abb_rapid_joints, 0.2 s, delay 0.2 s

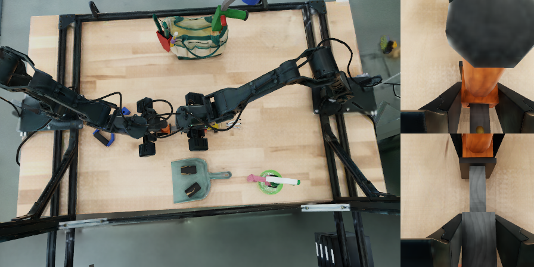R joints 12 124 84 -21 5 10, -84 46 28, -1 49 -87, 100 1 0, 26. L joints -22 91 26 18 -17 -16, -85 125 26, 3 -71 -71, -100 -2 -1, 26. Camera -319 11 986, 22 -1 -98, -6 -100 -1
T_ROB_R: MoveAbsJ [11.7,124.0,84.0,-20.9,4.8,9.6], vmax, fine, tool0;
T_ROB_R: g_MoveTo 26.0;
T_ROB_L: MoveAbsJ [-21.6,91.1,25.9,18.0,-16.7,-16.5], vmax, fine, tool0;
T_ROB_L: g_MoveTo 26.0;

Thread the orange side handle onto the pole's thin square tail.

T_ROB_R: MoveAbsJ [11.7,123.9,84.0,-21.3,4.8,9.6], vmax, fine, tool0;
T_ROB_R: g_MoveTo 0.0;
T_ROB_L: MoveAbsJ [-21.5,91.7,26.4,18.5,-16.8,-16.2], vmax, fine, tool0;
T_ROB_L: g_MoveTo 0.0;
